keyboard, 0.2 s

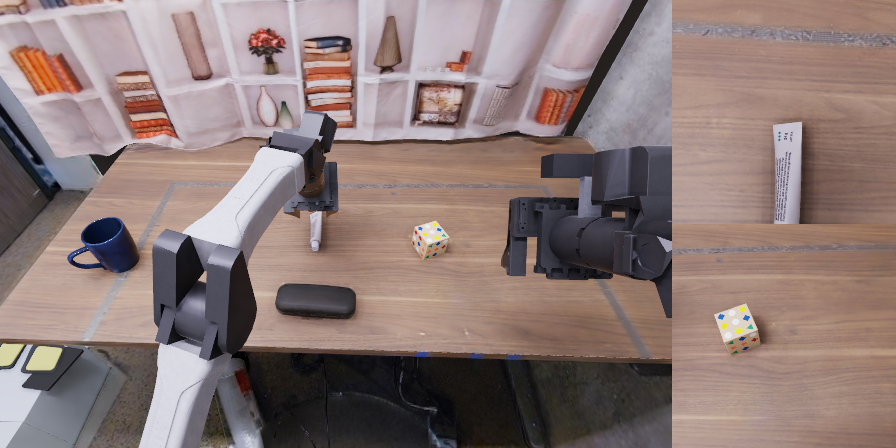R 287 413 315, 3 69 73, 100 -1 -3, 74. L -50 529 537, -1 81 58, 100 -1 3, 57. Camera 636, 0 72 69, 100 0 0

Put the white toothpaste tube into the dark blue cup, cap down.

L> f2 s1 k1 x1
